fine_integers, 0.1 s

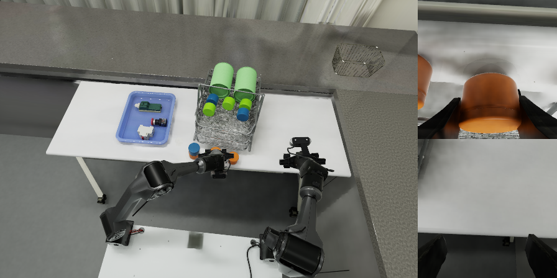R 302 -374 202, 63 -11 -77, 3 -99 17, 73. L 371 -54 43, 60 2 -80, -9 100 -4, 51. Camera -142 -44 1011, 52 3 -85, 9 -100 2
30184,-37377,20211,28225,1316,9947,7258,37124,-5371,4290,-1275,24980,-79,5083

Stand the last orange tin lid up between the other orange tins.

30196,-37378,20224,28215,1325,9970,7347,36519,-4424,3019,-1470,25159,527,3956
